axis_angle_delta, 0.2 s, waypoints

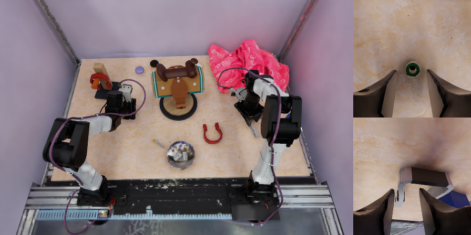R 327 -349 33, -3 -5 -100, 51 -86 3, 40. L 399 227 28, 75 -15 -64, -19 -98 0, 44. Camera -161 -26 951, 49 2 -87, 0 -100 -3

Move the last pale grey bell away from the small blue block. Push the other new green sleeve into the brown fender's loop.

right position: -1.3 0.3 -1.4; rotation: 0.17 0.97 -0.17 2.9; gripper: 4.0
left position: 0.9 -0.3 1.2; rotation: -0.23 -0.97 0.00 2.1; gripper: 4.4
